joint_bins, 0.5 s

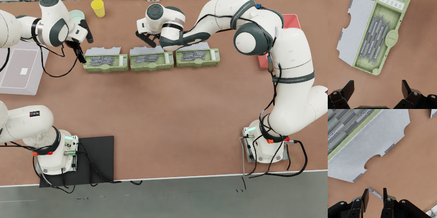R joints 27 50 22 -82 -51 140 -66, 600 11 91, 41 5 -91, 55 78 29, 30. L joints 11 -4 -29 -146 -2 142 52, 432 394 155, 0 0 -100, -93 -36 0, 88. Camera -247 -3 1105, 35 -2 -94, -5 -100 0

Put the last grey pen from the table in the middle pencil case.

103 147 139 144 122 146 35 85 128 128 128 128 128 128 128 254
